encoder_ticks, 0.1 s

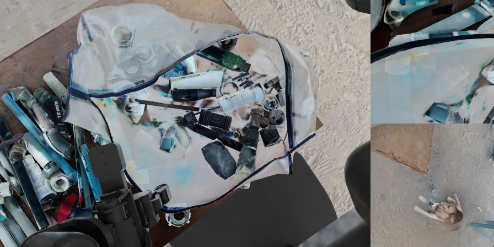R joints 23 -11 -31 -155 1 72 47, 366 -326 241, 78 24 -58, 28 -96 -2, 105. L joints -4 82 -37 -135 109 40 42, 233 233 91, 17 -21 -96, -28 -95 16, 55. Camera 164 182 970, 17 -11 -98, -54 -84 0
2311,1919,1693,285,2055,2866,2584,105,1998,2983,1625,509,3292,2501,2527,55

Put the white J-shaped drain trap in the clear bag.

2311,1919,1693,285,2055,2866,2584,105,2055,3058,1612,489,3304,2392,2501,50
